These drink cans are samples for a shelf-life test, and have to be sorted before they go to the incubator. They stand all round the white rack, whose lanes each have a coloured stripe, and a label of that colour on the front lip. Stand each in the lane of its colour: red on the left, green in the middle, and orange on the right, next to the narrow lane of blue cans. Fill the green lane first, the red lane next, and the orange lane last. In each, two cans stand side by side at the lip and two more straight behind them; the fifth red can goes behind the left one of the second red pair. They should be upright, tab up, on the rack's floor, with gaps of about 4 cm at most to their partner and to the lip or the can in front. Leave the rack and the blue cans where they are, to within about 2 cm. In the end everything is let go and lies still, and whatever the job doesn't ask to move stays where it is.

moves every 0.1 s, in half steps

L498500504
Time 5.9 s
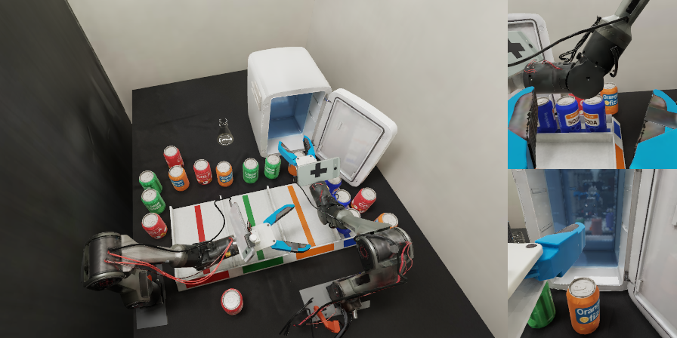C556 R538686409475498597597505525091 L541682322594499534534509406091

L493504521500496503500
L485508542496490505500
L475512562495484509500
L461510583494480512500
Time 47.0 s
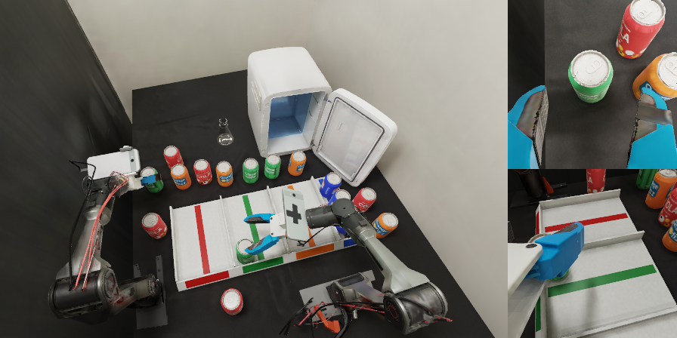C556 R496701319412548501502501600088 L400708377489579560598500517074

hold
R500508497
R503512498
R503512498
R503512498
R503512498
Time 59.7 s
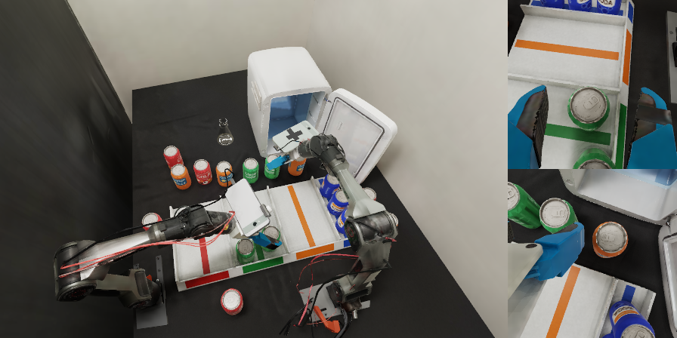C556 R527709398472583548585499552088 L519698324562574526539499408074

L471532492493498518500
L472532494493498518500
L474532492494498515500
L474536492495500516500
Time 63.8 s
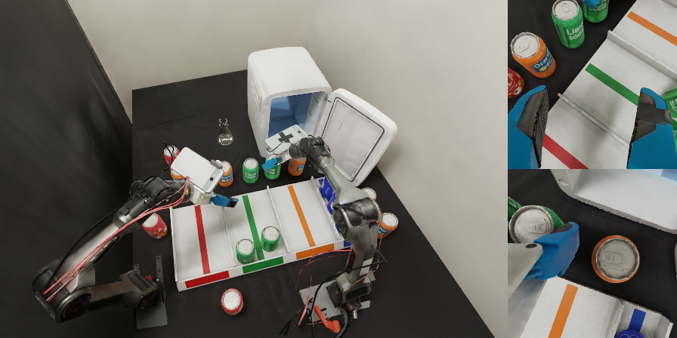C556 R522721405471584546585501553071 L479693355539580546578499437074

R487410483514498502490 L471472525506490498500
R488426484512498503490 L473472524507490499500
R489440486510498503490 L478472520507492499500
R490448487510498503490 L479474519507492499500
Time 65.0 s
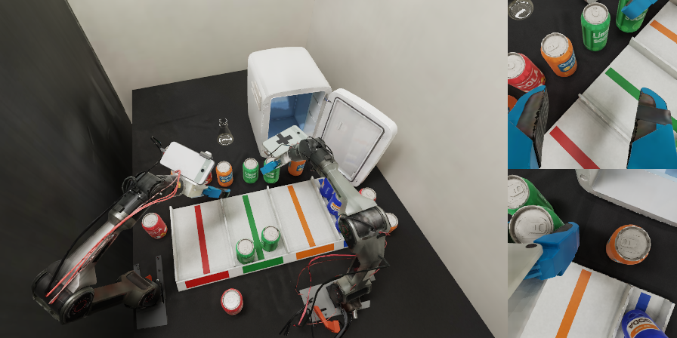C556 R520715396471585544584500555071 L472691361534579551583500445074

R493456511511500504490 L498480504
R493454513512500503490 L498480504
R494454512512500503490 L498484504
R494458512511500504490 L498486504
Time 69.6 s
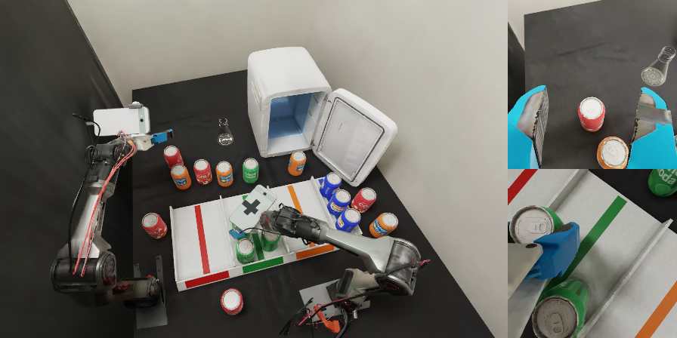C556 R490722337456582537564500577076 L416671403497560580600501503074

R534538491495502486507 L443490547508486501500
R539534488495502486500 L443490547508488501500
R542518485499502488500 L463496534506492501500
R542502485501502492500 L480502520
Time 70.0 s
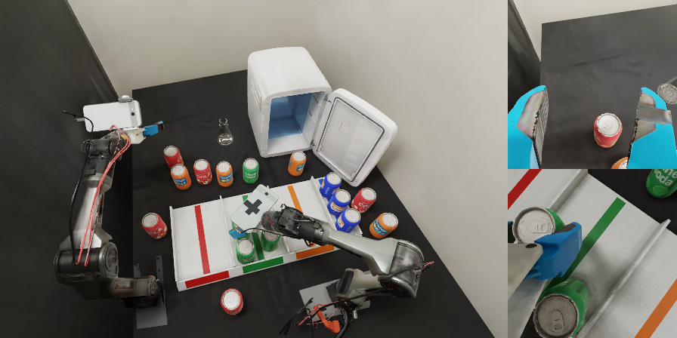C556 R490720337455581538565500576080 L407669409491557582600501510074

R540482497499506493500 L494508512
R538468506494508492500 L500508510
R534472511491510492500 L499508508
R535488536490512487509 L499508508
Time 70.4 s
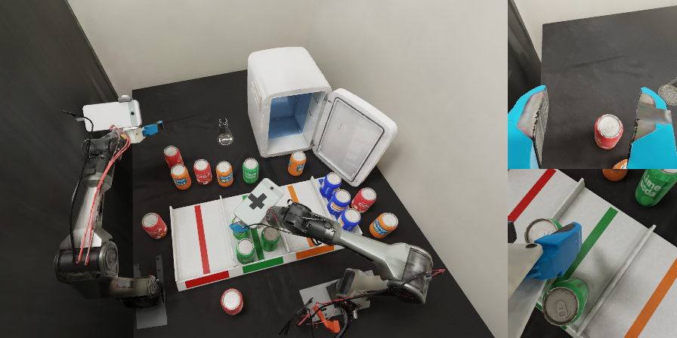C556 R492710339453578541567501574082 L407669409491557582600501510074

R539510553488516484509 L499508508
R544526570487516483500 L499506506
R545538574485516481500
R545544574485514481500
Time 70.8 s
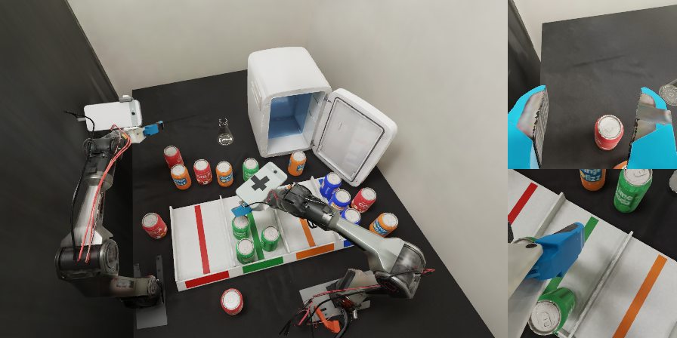C556 R495705352458580544573501568088 L407670410491557582600501510074

R544546573484514482500
R544548573485512484500
R544550573486512485500
R536550543486508485500
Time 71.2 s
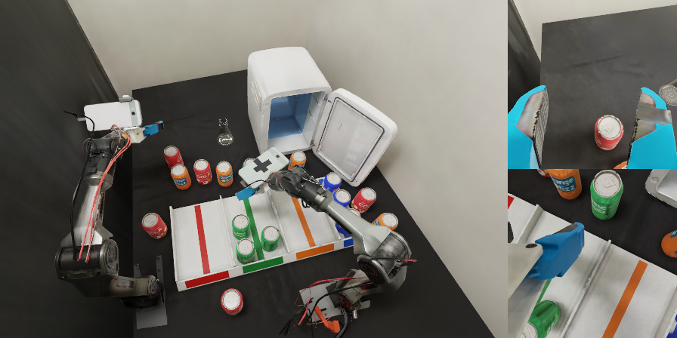C556 R498706367463581545578501562088 L407670410491557582600501510074

R533544543487508487500
R532540551487508490500
R529540544488506491500
R530540548488506491500
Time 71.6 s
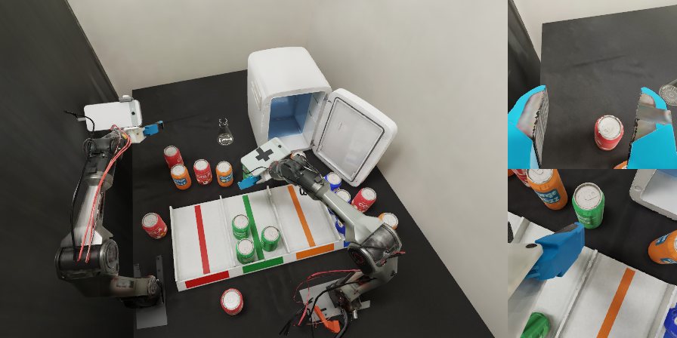C556 R500705377465581547580501559088 L407670410491557582600501510074

R527540545488506491500
R527540545488506491500
R527544525488504491500
R525546516487504490500
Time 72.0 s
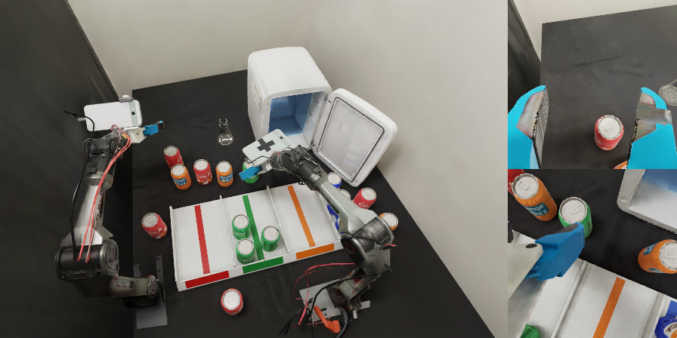C556 R501704385465580549582500557088 L407670410491557582600501510074

R524546514487504490500
R522544516488504491500
R525546513488504491500
R525548509488502491500
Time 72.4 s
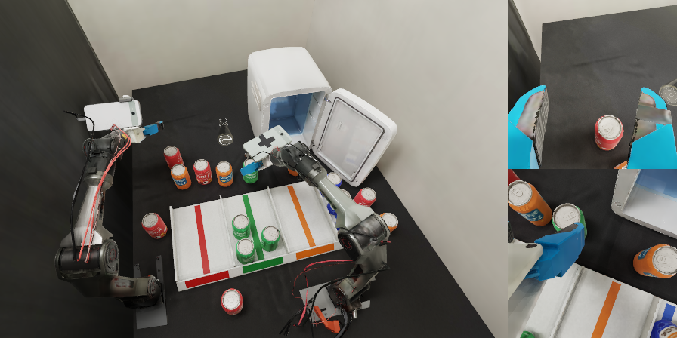C556 R502703390466579550583500556088 L407670410491557582600501510074

R523546507488502491500
R521546507487502493500
R521544507487502493500
R521546504487502493500
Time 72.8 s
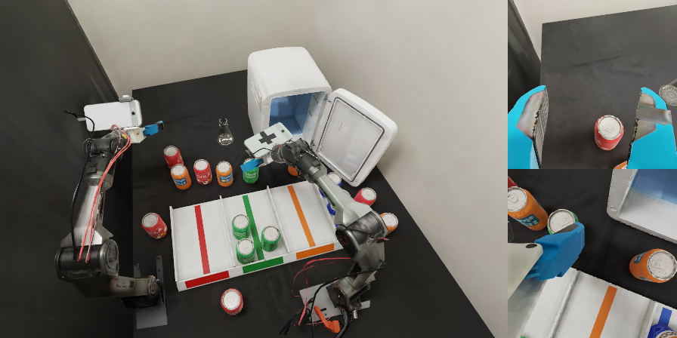C556 R502703393466579551583500555088 L407670410491557582600501510074

R519550495485502491500
R518552491485502491500
R517552487485502491500
R519550485485500491500
R519550485485500491500
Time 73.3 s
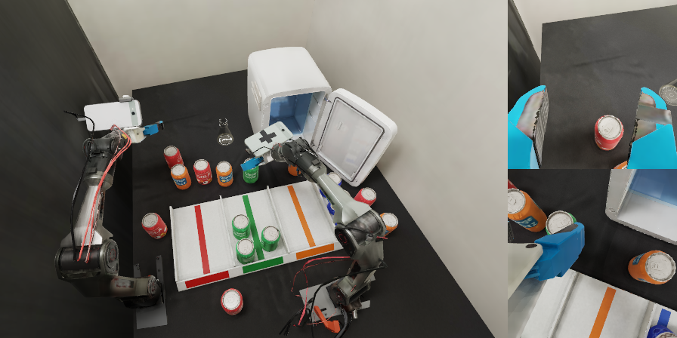C556 R502703394466579551584500555088 L407670410491557582600501510074

R519550485485500491500
R516542488488502491500
R509528493492500496500
R505514496
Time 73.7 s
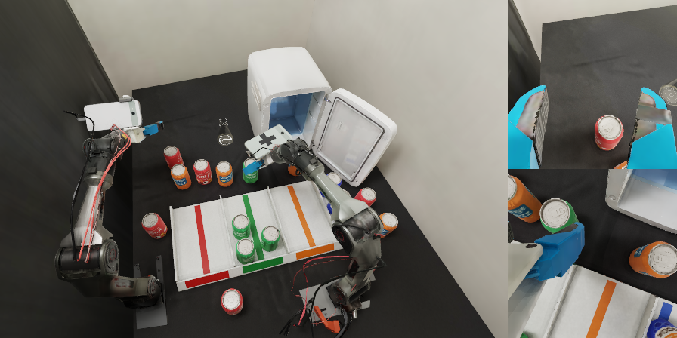C556 R504708392469583547584500555088 L407670410491557582600501510074

R504506499
R502504499
R500504497
R500502497
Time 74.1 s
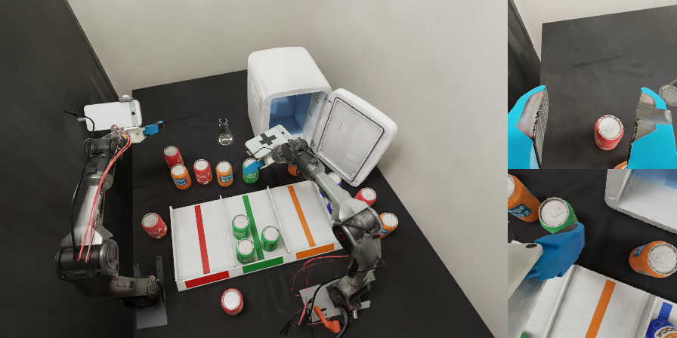C556 R505709392469583547584500555088 L407670410491557582600501510074

hold
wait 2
R490518513
R479534529503500500500
R472550539
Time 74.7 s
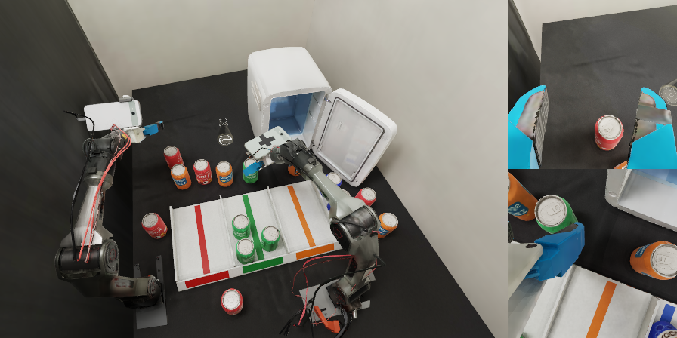C556 R504713394470584546584501555088 L407670410491557582600501510074

R469550545
R468546540
R469544535
R469530529
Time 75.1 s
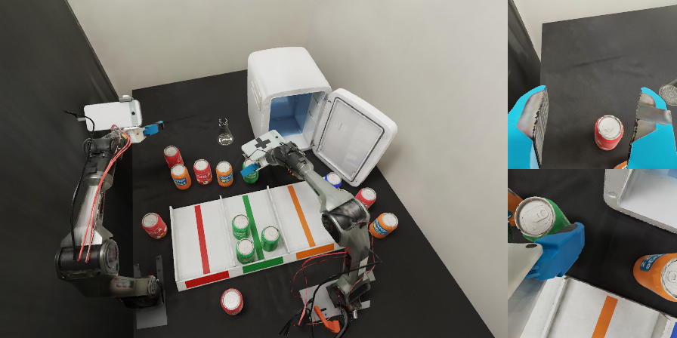C556 R502724399471584545584500554088 L407670410491557582600501510074

R471518525
R476504521505498504500
R476496518505498504500
R478488514505498504460
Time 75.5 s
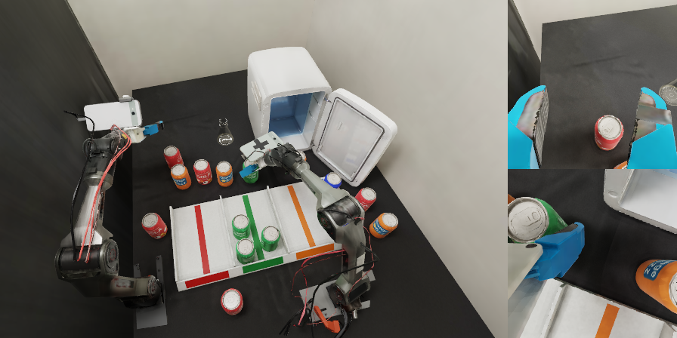C556 R500728401471584545584501554081 L407670410491557582600501510074

R480486510505498504460
R483486508507498502467
R485486509505500504469
R481454512509500505469
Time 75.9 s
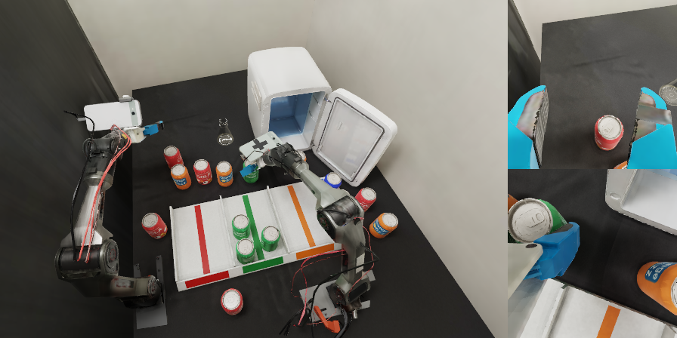C556 R500727401470584545584501554072 L407670410491557582600501510074

R479422516513498507469
R485422507512498506490
R487424500513500507490
R489426499515500506490
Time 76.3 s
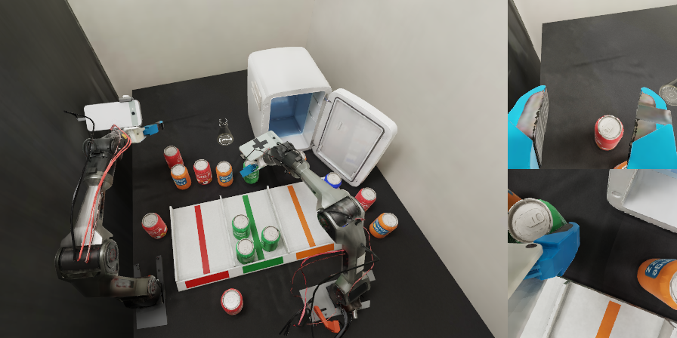C556 R500725399471585544584501554072 L407670410491557582600501510074

R489428499513500507490
R490434500513500507490
R492438499512500506490
R493438501512500506490
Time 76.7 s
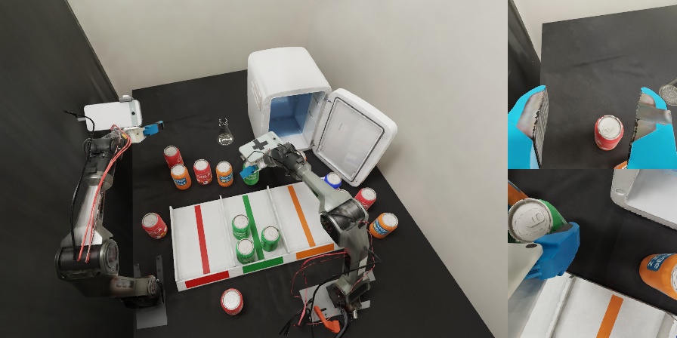C556 R500723396470585544584501555072 L407670410491557582600501510074

R492438503512500506490
R491440507515500506490
R489444511515500506490
R488446514515500506490
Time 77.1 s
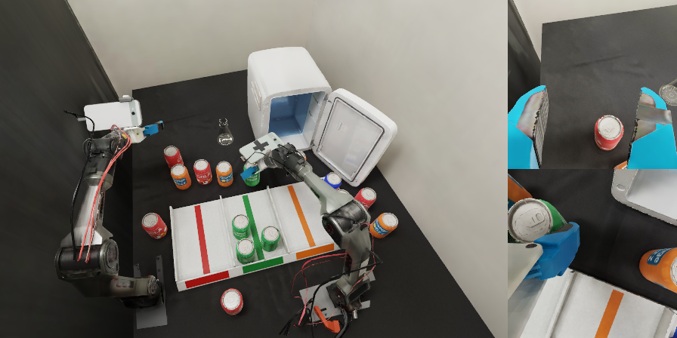C556 R501723394471585543584501555072 L407670410491557582600501510074

R486444518513500507490
R485442519515500509490
R485442519516500508490
R486448518513500507490
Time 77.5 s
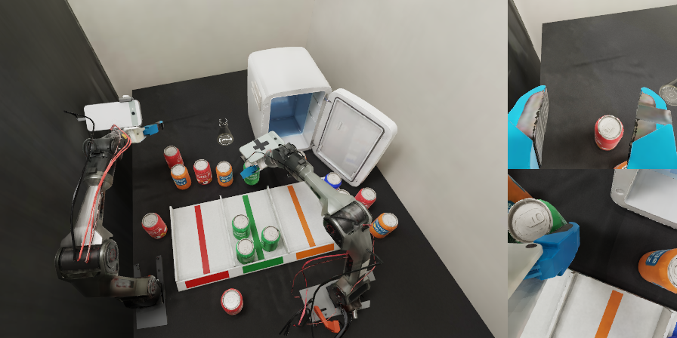C556 R500720395470584546584500555072 L407670410491557582600501510074

R491462517509500505490
R493478511505500504490
R495492504
hold
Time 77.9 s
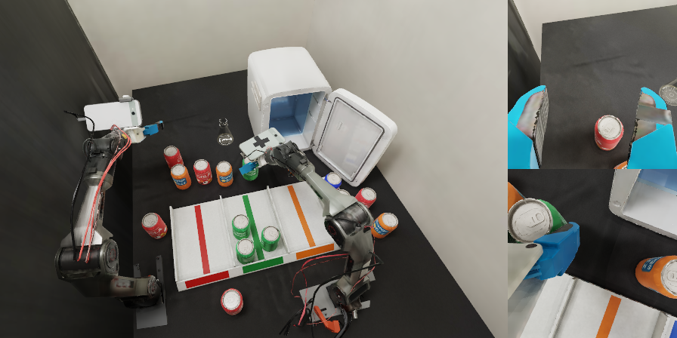C556 R499716397468582548584500555072 L407670410491557582600501510074

hold
hold
R508498478
R515498458500498497490
R517498441
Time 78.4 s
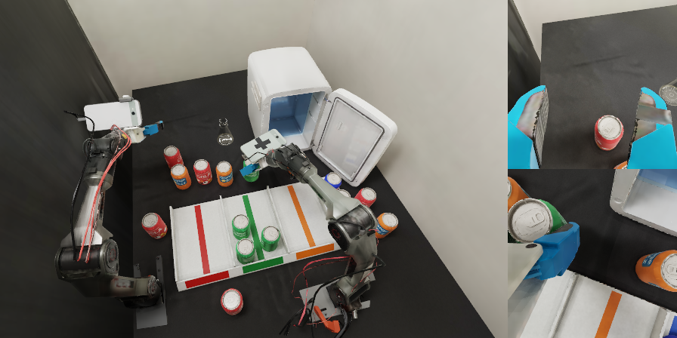C556 R500715393468581549583500555072 L407670410491557582600501510074

R517500437
R518502435
R518504435
R521504436499500498490
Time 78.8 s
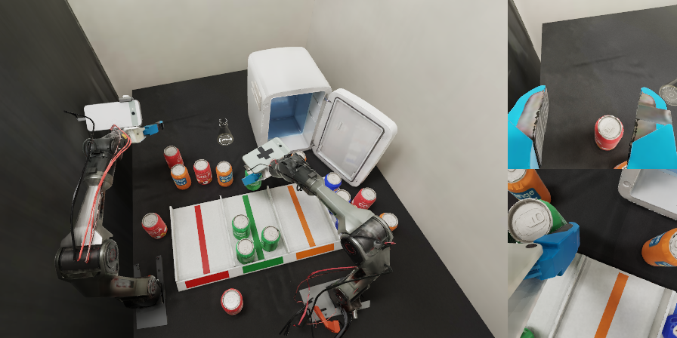C556 R503713382468581549583499556072 L407670410491557582600501510074

R521506436498498497490
R521508436
R521508436
R521510436498498497490
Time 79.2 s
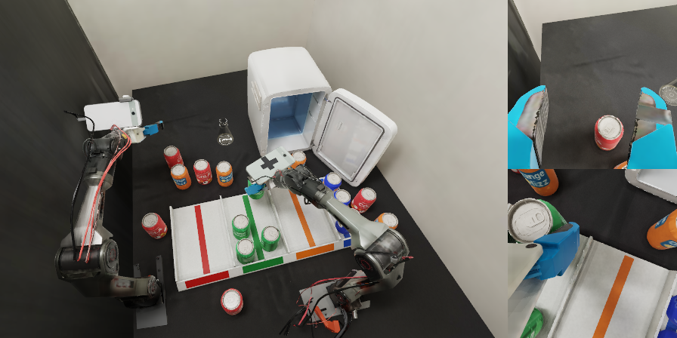C556 R505712371468582548582499557072 L407670410491557582600501510074

R521512436
R522514437498498497490
R524516436
R524520436498496497490
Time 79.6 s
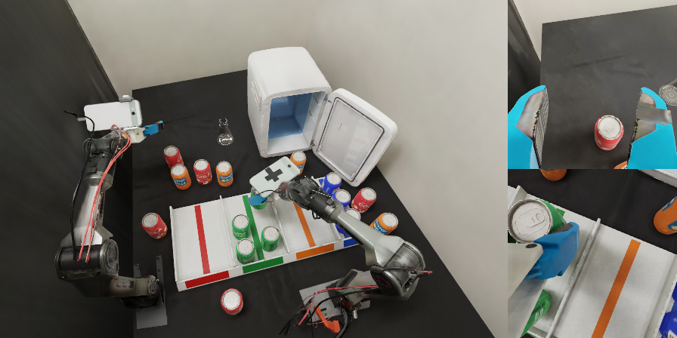C556 R508712361467582548582499558072 L407670410491557582600501510074

R524522436
R523528439498496497490
R523532442
R520544451498496497490
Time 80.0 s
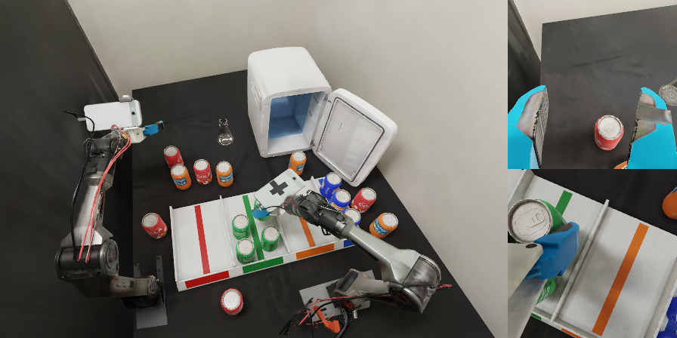C556 R511714350466582546580499560072 L407670410491557582600501510074

R518554458
R513556475
R510556490496500495490
R509550495495500494490
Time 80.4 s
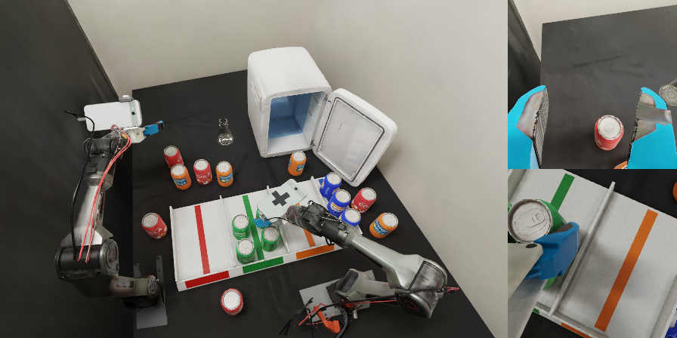C556 R513721346465582546579500561072 L407670410491557582600501510074

R511548494494500492490
R519550488493500491514
R527552482490500487508
R528540481491502489505
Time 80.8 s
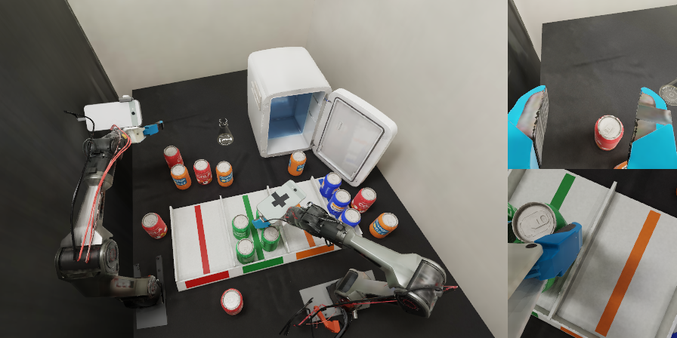C556 R512722346464581546579500561081 L407670410491557582600501510074

R536536475490502487500
R542524470493502488500
R545514467496502488500
R524484469496496488500
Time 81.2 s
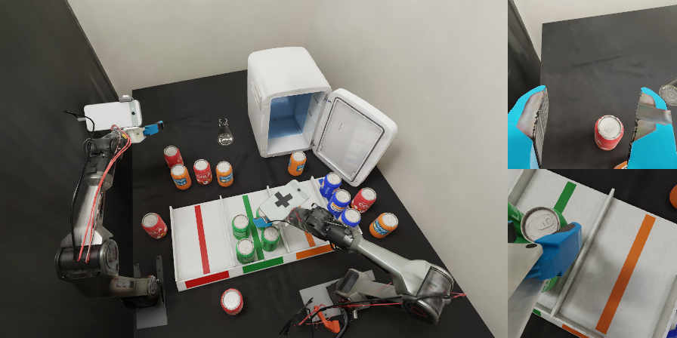C556 R513716345462579549579500561080 L407670410491557582600501510074

R500460474495492486500
R470472475492486486509
R452496474490482487509
R447532470485482484505
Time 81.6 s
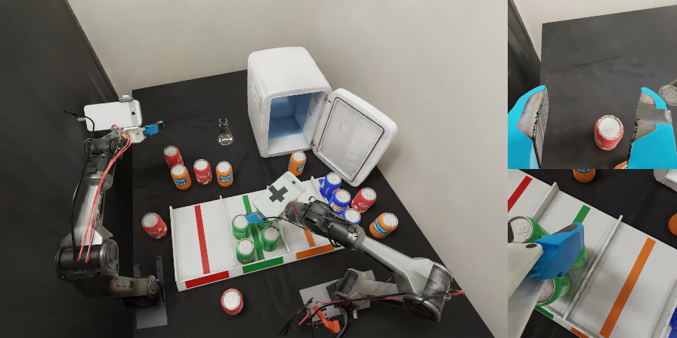C556 R504703344457576549574499567088 L407670410491557582600501510074

R444548470484482482500
R440550471485482484500
R439550474488482484500
R438550475489484486500
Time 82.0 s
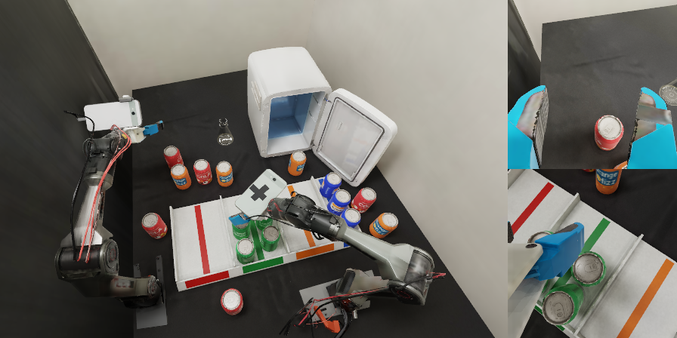C556 R490702342452577543567500574088 L407670410491557582600501510074

R434552477490484487500
R432552477491482489500
R429554477491482489500
R429554477493482488500
